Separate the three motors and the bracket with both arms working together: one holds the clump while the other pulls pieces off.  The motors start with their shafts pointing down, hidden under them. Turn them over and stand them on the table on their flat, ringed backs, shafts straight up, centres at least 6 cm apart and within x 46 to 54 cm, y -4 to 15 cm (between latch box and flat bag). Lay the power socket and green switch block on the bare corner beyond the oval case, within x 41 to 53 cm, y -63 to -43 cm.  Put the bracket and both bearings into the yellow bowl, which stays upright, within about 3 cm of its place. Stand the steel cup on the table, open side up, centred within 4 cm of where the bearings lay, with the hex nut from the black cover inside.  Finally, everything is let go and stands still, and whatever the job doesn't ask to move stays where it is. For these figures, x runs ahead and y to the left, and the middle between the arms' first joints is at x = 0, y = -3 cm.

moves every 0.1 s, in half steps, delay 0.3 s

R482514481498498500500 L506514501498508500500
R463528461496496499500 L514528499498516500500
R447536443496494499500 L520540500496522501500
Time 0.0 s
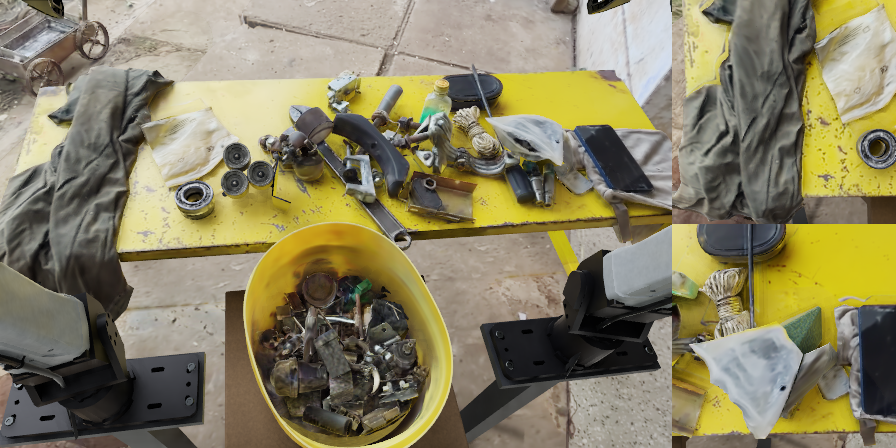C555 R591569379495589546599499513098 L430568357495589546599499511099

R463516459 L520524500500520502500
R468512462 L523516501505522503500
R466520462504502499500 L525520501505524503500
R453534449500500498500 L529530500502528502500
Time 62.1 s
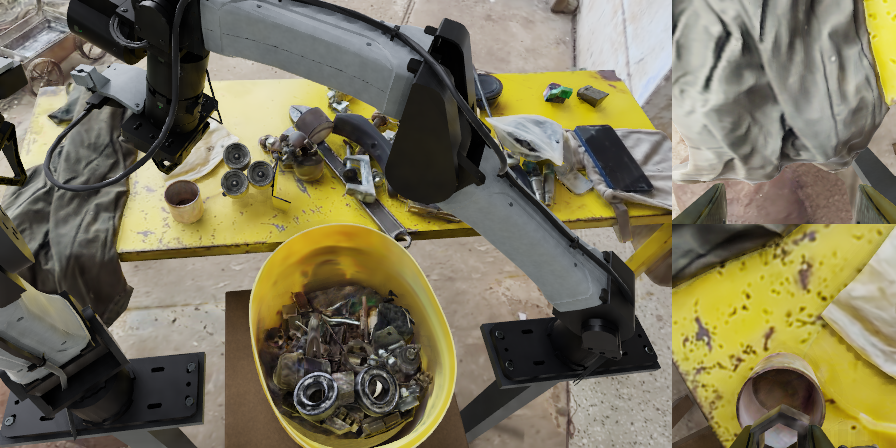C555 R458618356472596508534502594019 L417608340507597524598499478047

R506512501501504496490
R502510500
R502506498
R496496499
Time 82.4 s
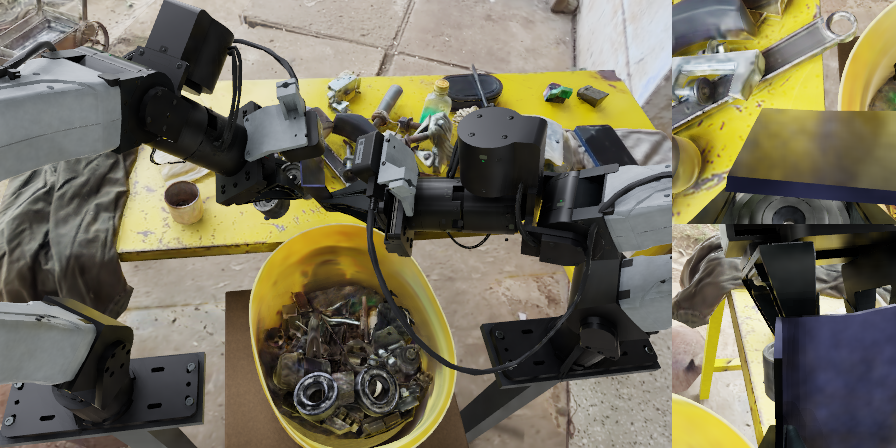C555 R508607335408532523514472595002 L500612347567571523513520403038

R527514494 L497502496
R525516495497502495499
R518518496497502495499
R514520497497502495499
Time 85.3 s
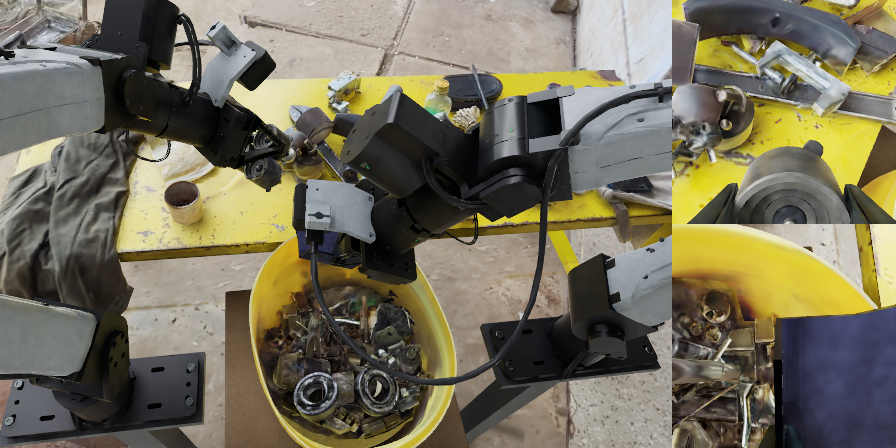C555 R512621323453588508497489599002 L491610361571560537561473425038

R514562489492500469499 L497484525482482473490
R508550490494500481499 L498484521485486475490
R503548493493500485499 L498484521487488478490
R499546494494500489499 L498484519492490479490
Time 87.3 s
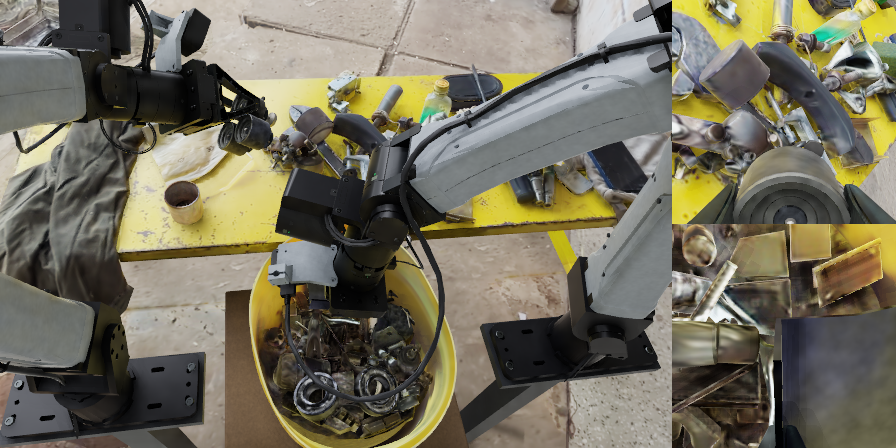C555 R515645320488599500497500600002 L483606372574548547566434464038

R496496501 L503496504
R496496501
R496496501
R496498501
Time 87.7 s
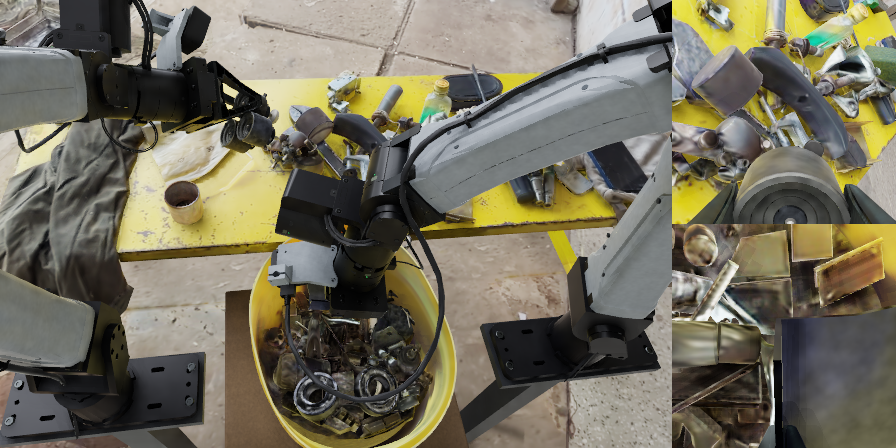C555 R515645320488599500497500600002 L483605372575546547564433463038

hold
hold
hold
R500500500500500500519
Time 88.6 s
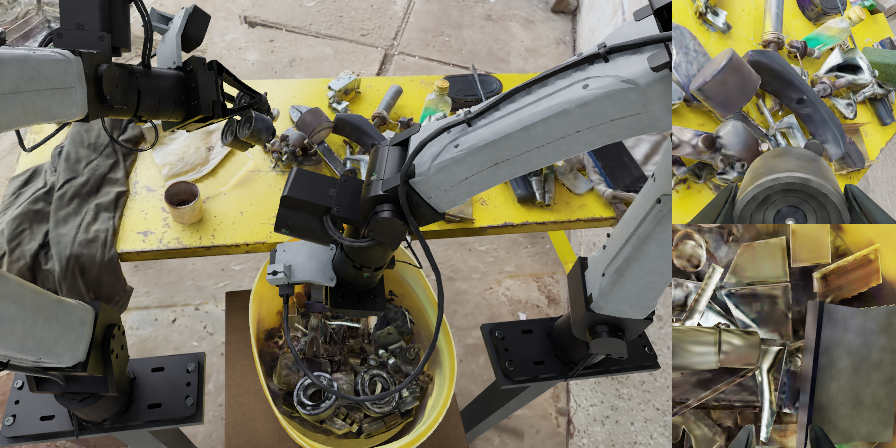C555 R515645320487599500497500600019 L483605373576545547564433462038

R502470500497502505500 L493500506493494493490
R504440499495504507500 L486496511487490486490
R504412499492506512500 L479494515484486481490
R502418502494506511500 L480490514489486484490
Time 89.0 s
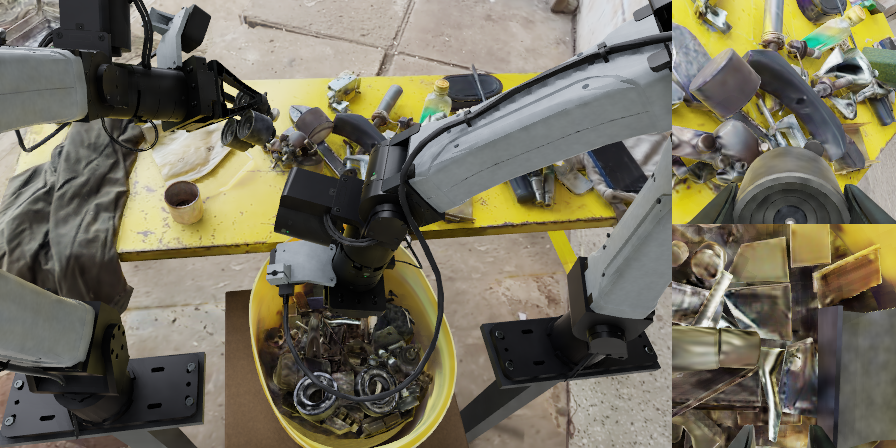C555 R515645320487599500497500600019 L483605373576545547564432463038

R500420502489510515500 L481484516488486482490
R503424504484514513500 L481482516485484479490
R501418504481516518500 L475484517483482475490
R478420511481522526500 L470484521479478470490
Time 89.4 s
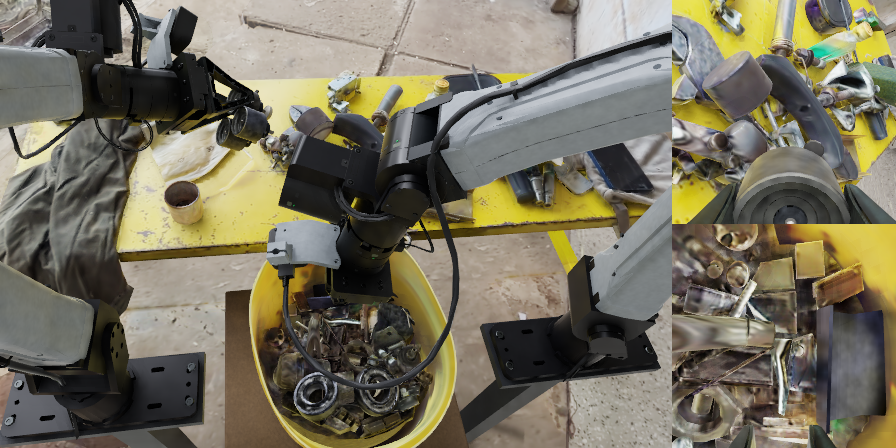C555 R514633320481598498498502600019 L481606374575544549561426472038

R459428517480528531500 L464482524477478466490
R438454527480534533500 L462482522474476463490
R421472535483538536500 L462482522473476461490
R430482529488530531500 L475482515481484469490
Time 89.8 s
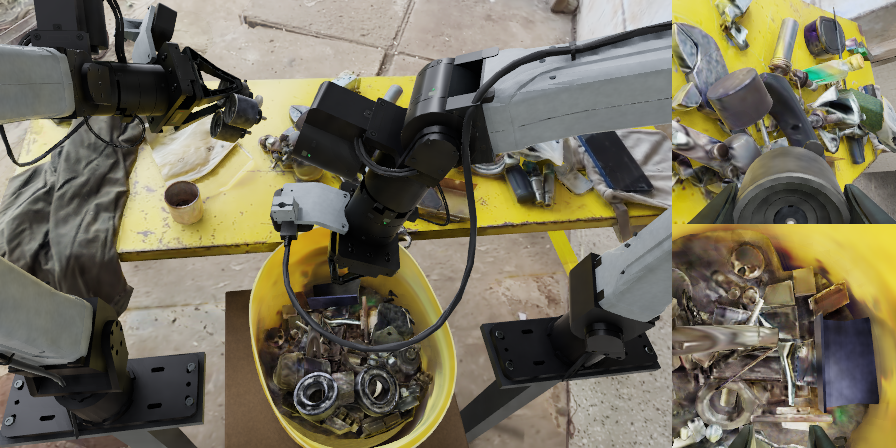C555 R512622321471595492506510599019 L476604377575540553555418485038

R422488537488530531500 L474482514481484469490
R415490544487532535500 L470484512479484466490
R429490541490528531500 L473486510482486471490
R424482546489530535500 L469488510479484470490
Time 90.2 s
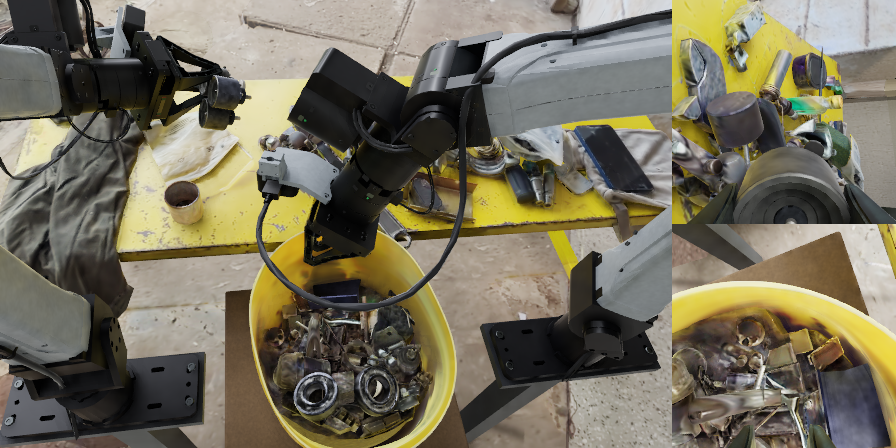C555 R504619324458590491520519596019 L470603380574535558541409502038

R418478550488532539500 L467486509477484466490
R433484542490526533500 L473488506482488471490
R428482548489528535500 L467490507479486470490
R425478552486530540500 L465488507476486464490
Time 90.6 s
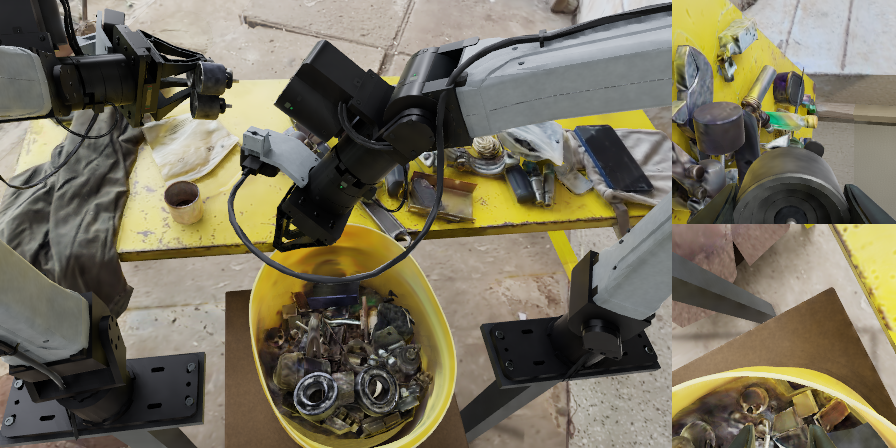C555 R495619329447584492530527591019 L466601382573530561528405513038

R420474566483532544500 L455488507473484459490
R419470572482534549500 L450488506471482457490
R421464572480532551500 L450484504472482455490
R425456571480532553500 L451482502472484455490
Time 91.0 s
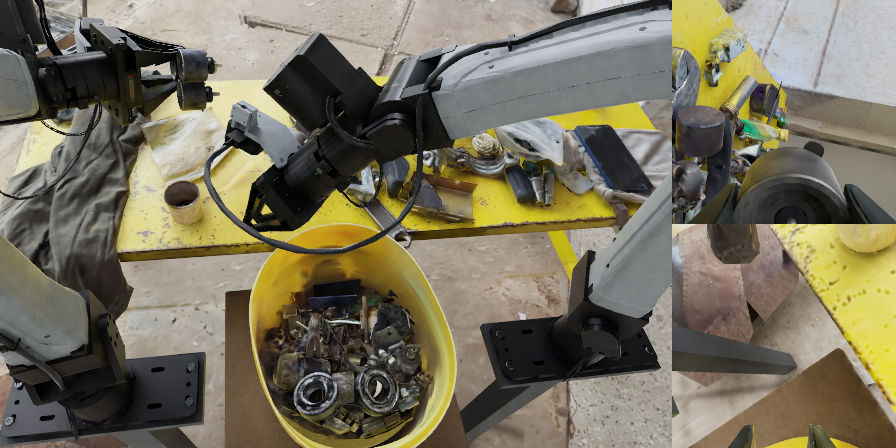C555 R485618335435576495539538584019 L460600384572525564511404525038

R431452570479530555535 L451484500472486453490
R437450572479528557535 L450488496469486451490
R448446572478526560518 L450490494469486451490
R455446571478524560500 L450488494469488451490
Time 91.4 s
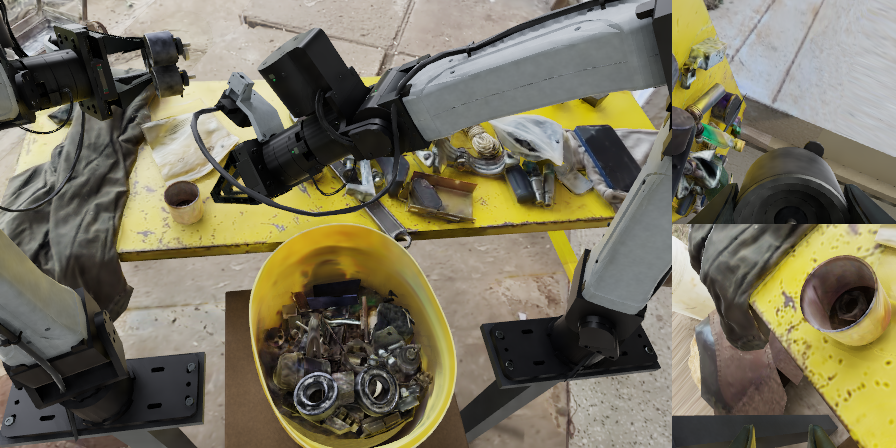C555 R475617345422562500543554572028 L451599385570519569488408538038

R465442568478520560500 L468492494476492464490
R471438567480518559500 L485496495485498477490
R482434563480514561500 L497496496491500488490
R490432561480512563500 L500498498494500493490
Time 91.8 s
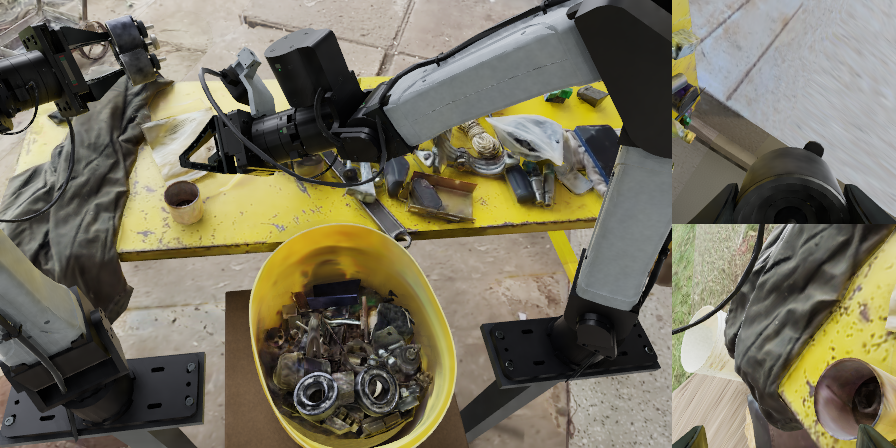C555 R467613355410543505538572558054 L442597385567514573465419548038

R500430557480508563500 L498500498495500495490
R507430552482506563500
R509438535488504550500
R499440525494502542500 L498504498
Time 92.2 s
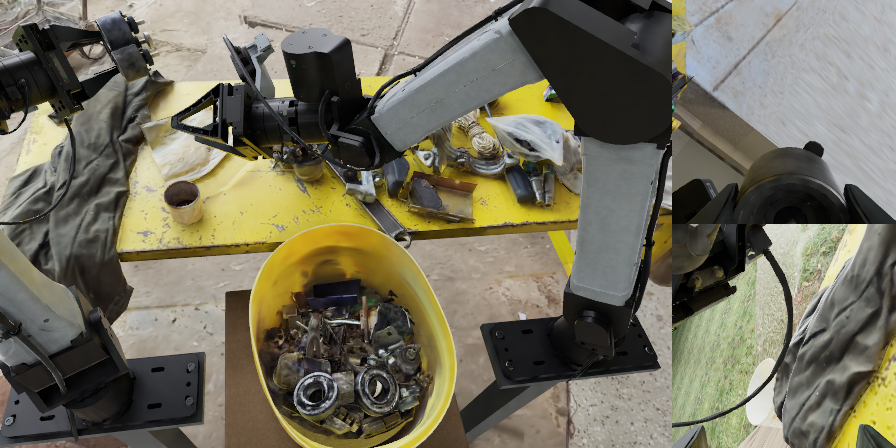C555 R464609363403524509526585546054 L442597385568512572460423550038

R491442518497500535500 L500506498
R488448521501500533500 L500506498
R488454521502500528500 L500504498
R491458518501500524500
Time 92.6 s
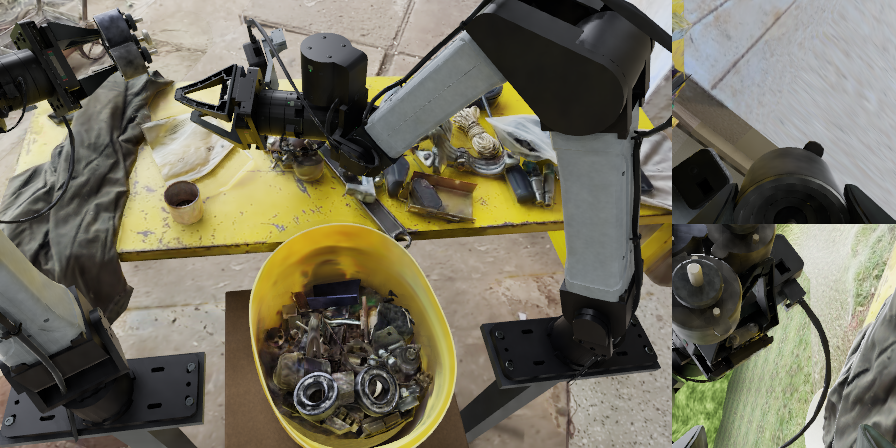C555 R463604370401504511507594535054 L441596385568512572459424551038

R493462518503502522500
R495466517502502520500
R495468517502502520500
R497474517504502518500
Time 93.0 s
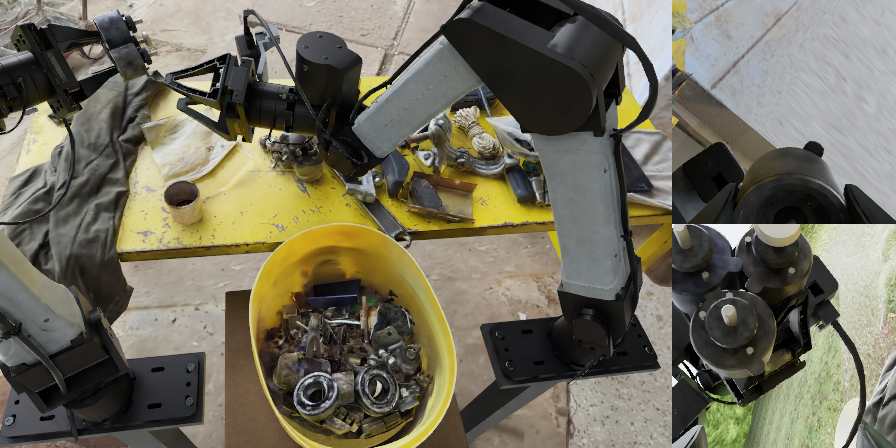C555 R460601371401495510498595532054 L441597384568512572459425552038

R501476514505504515500
R506480511504504511500
R508480509506504511500
R508482509506504509500
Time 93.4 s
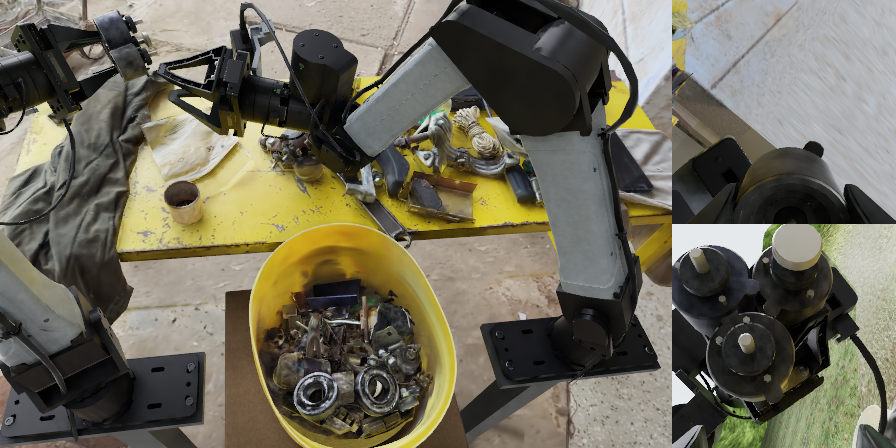C555 R458599373401491510494595530054 L441597384568512572458425552038

R508482509506504509500
R506486507506504509500
R506492509503504505500
R504496507
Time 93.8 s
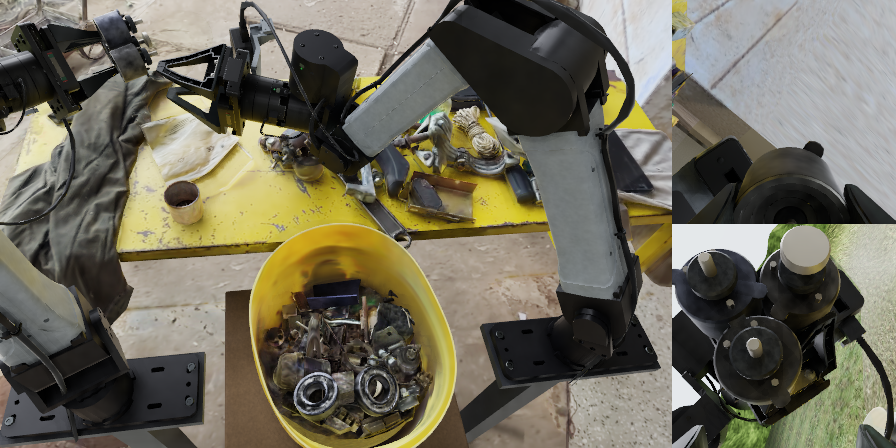C555 R458598373401488510492595530054 L441597384568512572458425552038

R504500507
R501502504
hold
hold
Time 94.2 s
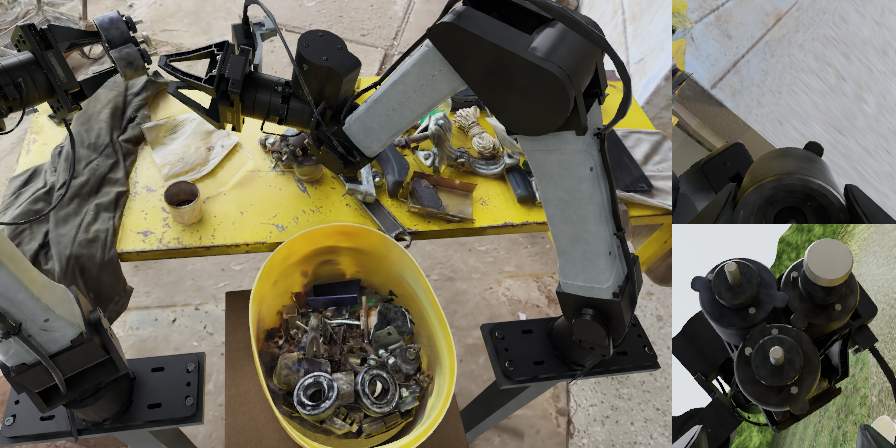C555 R458596373402485510489594532054 L441597384568512572458425552038

hold
hold
R482498502500498500500
R470494504
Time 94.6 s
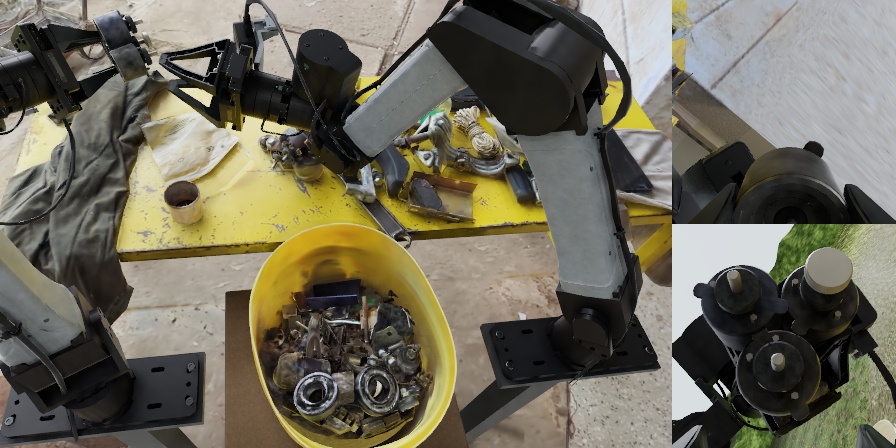C555 R458596374402485511489594532054 L441597384568512572458425552038

R460490504
R462494504498498498500
R467500501
R468506494495496495500
R472508492495496495500
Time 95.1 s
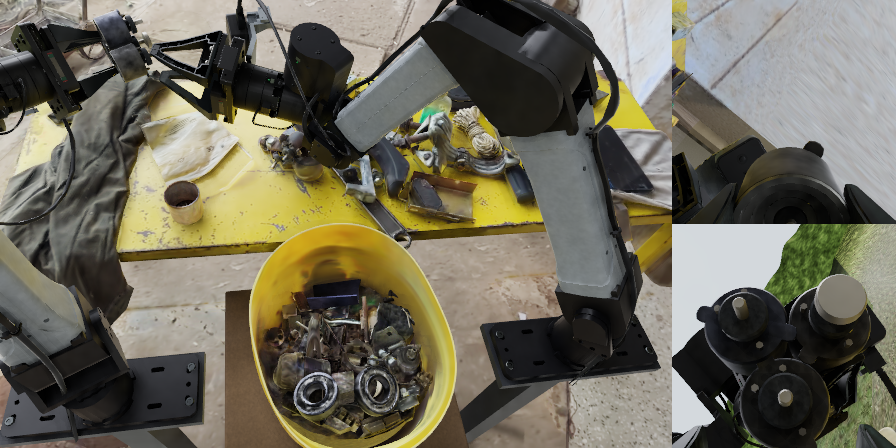C555 R455594376402483511487593534054 L441597384568512572458425552038

R472506494495496497500
R472504494495496497500
R474504493497496496500
R480504492497496496500
